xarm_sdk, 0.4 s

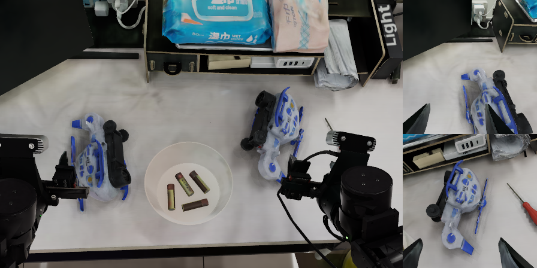R 297 -242 131, 81 10 -57, -6 -96 -26, 76. L 308 203 155, 90 -7 -43, -7 -100 0, 57. Camera -5 -2 849, 45 -6 -89, -4 -100 5
right.set_servo_cartesian([297.0, -242.2, 131.2, -155.5, -50.9, -23.1])
right.set_gripper_position(731)
left.set_servo_cartesian([307.7, 203.0, 155.4, 179.3, -64.3, -3.6])
left.set_gripper_position(548)

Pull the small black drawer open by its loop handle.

right.set_servo_cartesian([341.4, -195.2, 97.6, -156.3, -17.3, -26.4])
right.set_gripper_position(730)
left.set_servo_cartesian([372.3, 129.0, 149.0, 179.7, -53.3, -2.5])
left.set_gripper_position(544)
